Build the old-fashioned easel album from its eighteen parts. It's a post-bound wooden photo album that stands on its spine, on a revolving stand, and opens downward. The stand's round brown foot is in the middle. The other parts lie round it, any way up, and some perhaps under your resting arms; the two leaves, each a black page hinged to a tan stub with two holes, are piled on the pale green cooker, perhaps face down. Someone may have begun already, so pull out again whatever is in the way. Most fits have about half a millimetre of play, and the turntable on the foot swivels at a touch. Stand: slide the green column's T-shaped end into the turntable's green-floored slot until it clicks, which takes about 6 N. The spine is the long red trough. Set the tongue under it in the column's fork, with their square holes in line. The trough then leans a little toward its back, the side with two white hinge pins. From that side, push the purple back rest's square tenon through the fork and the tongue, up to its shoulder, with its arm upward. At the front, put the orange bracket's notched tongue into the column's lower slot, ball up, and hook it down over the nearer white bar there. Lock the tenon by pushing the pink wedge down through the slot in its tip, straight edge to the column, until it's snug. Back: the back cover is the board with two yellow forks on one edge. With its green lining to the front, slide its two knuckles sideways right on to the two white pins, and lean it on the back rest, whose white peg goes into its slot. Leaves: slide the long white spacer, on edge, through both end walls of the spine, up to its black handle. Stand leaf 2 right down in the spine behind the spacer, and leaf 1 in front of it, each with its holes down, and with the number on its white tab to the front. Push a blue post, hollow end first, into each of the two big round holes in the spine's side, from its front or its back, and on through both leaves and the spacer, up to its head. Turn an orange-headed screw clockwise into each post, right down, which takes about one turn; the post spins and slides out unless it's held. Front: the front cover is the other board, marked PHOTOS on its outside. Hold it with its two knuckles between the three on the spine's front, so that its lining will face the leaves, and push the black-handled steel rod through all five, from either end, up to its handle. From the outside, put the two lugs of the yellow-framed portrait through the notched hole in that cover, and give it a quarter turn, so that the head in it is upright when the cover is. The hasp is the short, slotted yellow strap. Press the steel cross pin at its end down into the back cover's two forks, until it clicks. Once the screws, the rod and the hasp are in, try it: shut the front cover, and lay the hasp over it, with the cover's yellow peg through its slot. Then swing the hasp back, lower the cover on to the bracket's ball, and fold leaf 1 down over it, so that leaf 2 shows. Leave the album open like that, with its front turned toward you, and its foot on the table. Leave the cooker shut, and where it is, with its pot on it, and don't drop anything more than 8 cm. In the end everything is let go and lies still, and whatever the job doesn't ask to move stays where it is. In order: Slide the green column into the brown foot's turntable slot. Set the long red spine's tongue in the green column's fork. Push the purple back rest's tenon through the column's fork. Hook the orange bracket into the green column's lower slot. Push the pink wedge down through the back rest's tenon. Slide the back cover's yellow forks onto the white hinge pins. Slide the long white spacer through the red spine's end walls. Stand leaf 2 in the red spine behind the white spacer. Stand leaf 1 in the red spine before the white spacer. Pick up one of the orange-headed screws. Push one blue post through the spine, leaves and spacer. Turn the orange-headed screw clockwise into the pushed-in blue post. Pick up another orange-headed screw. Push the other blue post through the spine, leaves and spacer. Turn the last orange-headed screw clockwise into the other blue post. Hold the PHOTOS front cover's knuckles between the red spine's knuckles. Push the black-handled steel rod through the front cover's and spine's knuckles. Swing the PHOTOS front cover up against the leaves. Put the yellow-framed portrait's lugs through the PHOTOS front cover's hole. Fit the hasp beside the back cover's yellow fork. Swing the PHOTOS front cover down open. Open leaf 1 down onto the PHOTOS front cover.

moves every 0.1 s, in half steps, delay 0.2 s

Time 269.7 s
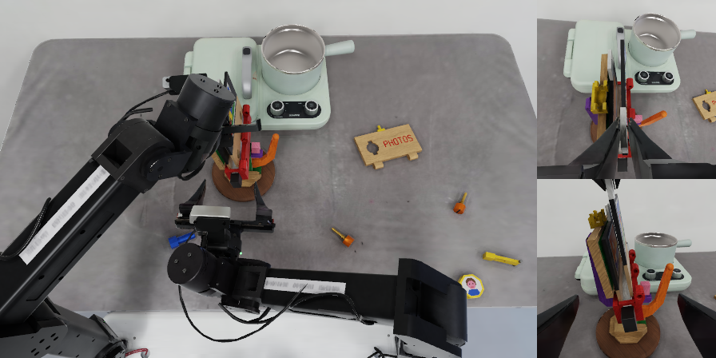C565 R481666324504516599600501496090 L479641344514567572598482497005

L502512499
L503510500
L503508500
L503510500
L502508499
hold
